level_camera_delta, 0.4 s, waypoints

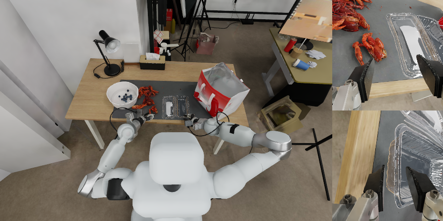R 164 1123 697, -44 62 65, -12 -76 64, 29. L -82 1055 682, 44 51 74, 86 -46 -20, 52. Camera 1151, 2 83 56, 100 -2 0

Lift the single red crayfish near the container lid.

R505490492500500500501 L534500522477506529499
